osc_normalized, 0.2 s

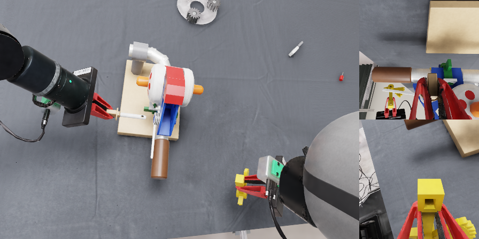R 185 -80 157, 19 67 -72, 90 -41 -14, 12. L 350 199 171, -10 -63 -77, 99 -14 -1, 9. Camera 153 198 700, 31 -25 -92, -10 -97 24

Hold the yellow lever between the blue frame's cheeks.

[0.003, 0.001, 0.001, 0.000, 0.000, 0.000, 1.00, 0.000, 0.000, 0.000, 0.000, 0.000, 0.000, 1.00]
